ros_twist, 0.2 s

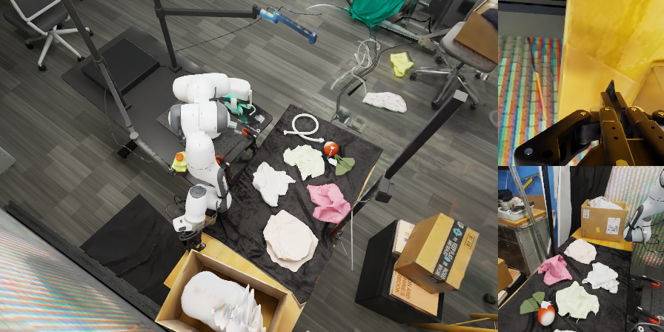R 406 -533 27, 26 -54 -80, 95 31 10, 9. Camera 800 -582 1508, -30 34 -89, 75 67 0

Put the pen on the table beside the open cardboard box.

twist: {linear: {x: 0.002, y: -0.001, z: -0.023}, angular: {x: 0.00, y: 0.00, z: 0.00}}
gripper: {position: 0.000}
